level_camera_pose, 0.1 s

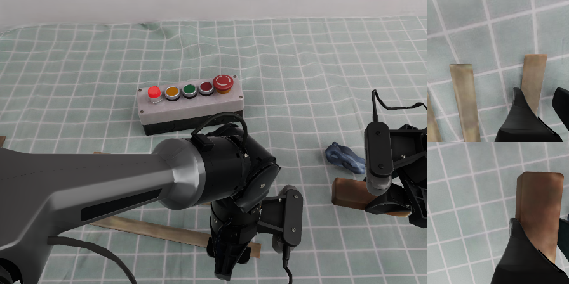R 213 447 239, -33 94 6, 22 1 98, 38. L 11 499 187, -2 100 -1, -22 -2 -98, 34. Camera 517, -3 80 60, 100 3 0
R553612310467594506522501598038 L503625297498600499478498402034

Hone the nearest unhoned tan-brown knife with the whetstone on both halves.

R553612310467594506522501598032 L503624297498600499478498402036
